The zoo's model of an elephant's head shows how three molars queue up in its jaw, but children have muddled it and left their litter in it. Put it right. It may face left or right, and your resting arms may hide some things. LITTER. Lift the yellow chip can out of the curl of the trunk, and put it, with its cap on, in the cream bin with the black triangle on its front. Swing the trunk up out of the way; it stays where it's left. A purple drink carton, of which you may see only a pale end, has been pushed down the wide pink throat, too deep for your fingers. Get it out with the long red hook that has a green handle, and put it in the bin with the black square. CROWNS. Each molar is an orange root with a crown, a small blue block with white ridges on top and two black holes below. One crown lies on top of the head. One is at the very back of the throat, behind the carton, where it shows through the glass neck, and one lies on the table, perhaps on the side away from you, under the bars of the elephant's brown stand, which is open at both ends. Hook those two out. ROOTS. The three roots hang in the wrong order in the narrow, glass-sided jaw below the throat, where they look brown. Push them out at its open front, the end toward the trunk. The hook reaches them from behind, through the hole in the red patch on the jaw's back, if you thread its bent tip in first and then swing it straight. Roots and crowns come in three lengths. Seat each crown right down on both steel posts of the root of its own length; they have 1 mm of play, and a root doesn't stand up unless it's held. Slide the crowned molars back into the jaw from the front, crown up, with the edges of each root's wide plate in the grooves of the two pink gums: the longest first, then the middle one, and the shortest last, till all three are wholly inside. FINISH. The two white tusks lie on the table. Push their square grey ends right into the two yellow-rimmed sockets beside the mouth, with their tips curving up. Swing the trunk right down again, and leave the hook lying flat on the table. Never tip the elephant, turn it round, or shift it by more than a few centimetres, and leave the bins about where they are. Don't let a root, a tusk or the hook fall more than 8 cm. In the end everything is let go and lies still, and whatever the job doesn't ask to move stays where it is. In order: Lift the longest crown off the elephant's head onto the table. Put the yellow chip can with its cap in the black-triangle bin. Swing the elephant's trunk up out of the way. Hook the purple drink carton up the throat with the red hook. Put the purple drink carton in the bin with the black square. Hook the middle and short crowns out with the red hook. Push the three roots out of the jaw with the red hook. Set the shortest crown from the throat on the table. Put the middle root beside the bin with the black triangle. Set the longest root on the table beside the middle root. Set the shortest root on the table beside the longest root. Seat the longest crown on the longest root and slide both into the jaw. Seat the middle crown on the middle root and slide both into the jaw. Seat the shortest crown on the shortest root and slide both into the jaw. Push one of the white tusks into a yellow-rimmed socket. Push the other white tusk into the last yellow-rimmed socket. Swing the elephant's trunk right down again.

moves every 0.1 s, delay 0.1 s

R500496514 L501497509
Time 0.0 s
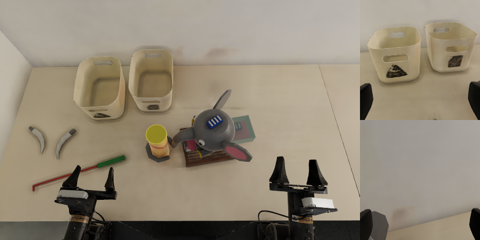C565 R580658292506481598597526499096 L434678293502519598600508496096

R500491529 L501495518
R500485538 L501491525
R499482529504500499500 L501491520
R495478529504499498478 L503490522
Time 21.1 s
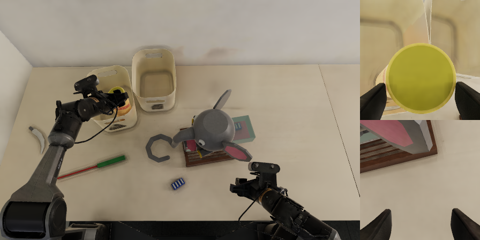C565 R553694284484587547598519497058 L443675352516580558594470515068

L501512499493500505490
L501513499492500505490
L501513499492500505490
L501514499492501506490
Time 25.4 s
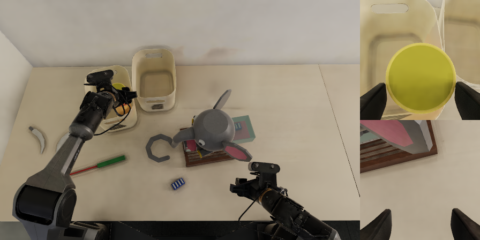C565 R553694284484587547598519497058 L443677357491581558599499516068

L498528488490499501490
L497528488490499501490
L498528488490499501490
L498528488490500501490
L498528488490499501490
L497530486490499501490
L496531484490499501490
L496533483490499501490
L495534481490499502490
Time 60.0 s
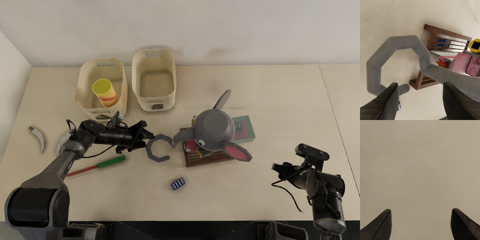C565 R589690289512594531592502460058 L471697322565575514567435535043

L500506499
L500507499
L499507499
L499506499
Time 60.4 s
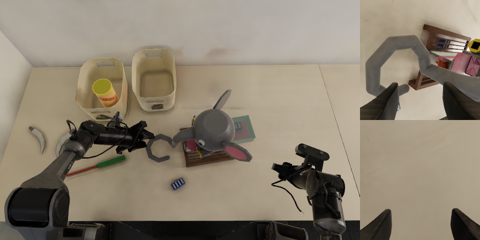C565 R589690289512594531592502460058 L471697322565574514567435535043

L500504499
L500502500
hold
hold
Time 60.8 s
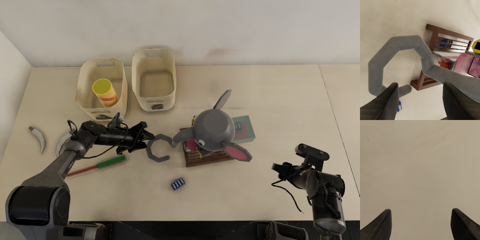C565 R589690289512594531592502460058 L471698322565575514567435536043

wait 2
L498508496502500507500
L495516492504500514500
L493521489505500519500
L490521489507500520500
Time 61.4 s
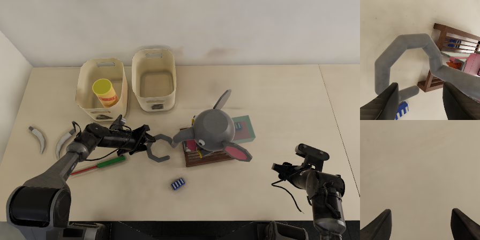C565 R589690289512594531592502460058 L471702320559580514572440535043

L490520490508500521500
L490520491508501521500
L494519496507500516495
L498517501505500510495
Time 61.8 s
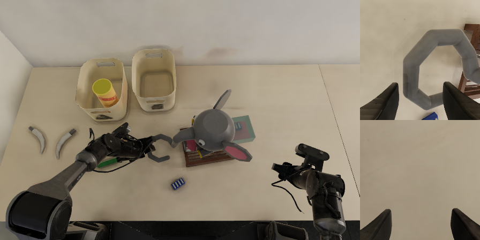C565 R589690289512594531592502460058 L469710315540590518585457530042

L500513503504500505500
L501513504502500503500
L501511503
L502509503
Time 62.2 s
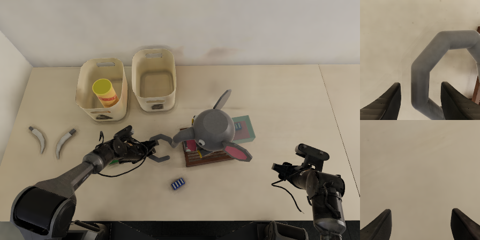C565 R589690289512594531592502460058 L469715315534592521587461529039

L502508503
L502508503
L502508503
L502507503
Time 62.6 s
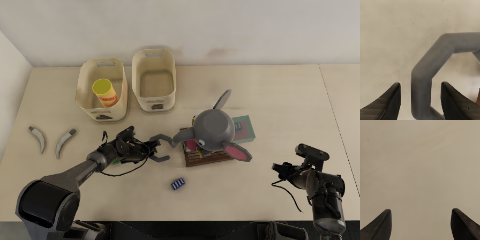C565 R589690289512594531592502460058 L470718316534592521588461529039

L501504502
hold
hold
hold
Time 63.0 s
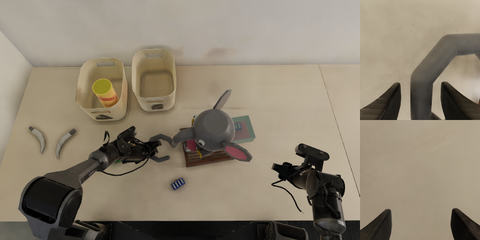C565 R589690289512594531592502460058 L471719317534592521587461529039

L499500501501500500474
L499500501501500500474
L499500500501500500488
L499500500500500500495
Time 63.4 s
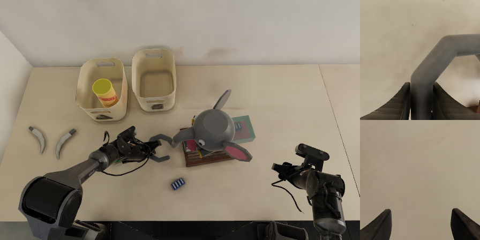C565 R589690289512594531592502460058 L471719317534592522588461529019

L500500500500500500495
L500500500500500500495
L495489499503500500505
L490479499506500499500
L486470498508499498500
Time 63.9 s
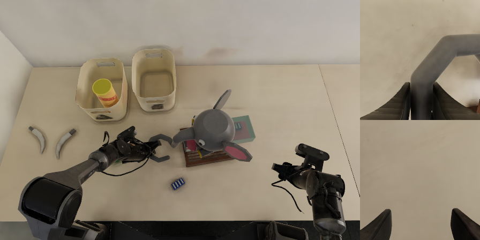C565 R589690289512594531592502460058 L470718317534591523588461528019

L485464498509500497500
L486456499511499496500
L487450499513499495500
L490442500514498493500
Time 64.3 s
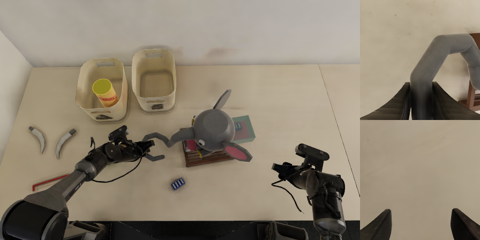C565 R589690289512594531592502460058 L466708316536588532587456523018

L494438500516499493500
L500435501516500493500
L504433502516501493500
L512431503514502491500
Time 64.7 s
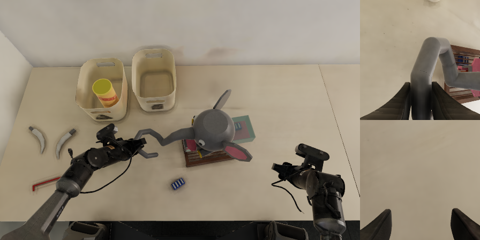C565 R589690289512594531592502460058 L463691316540580545584448517018

L519429504513504490500
L527428506512506490500
L534427506511507489500
L542429505509509488500
